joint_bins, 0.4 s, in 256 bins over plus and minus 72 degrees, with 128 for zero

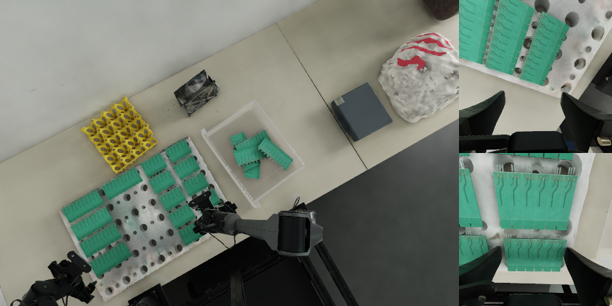R joints 58 102 -54 1 47 54, 155 -52 49, -4 -2 -100, 4 -100 2, 92. L joints 30 84 -49 0 61 97, 203 407 128, -1 -1 -100, -92 -38 1, 82. Camera 194 -121 1111, 13 -8 -99, -48 -88 0

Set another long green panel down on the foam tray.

124 122 124 128 138 128 237 128 128 128 128 128 128 211
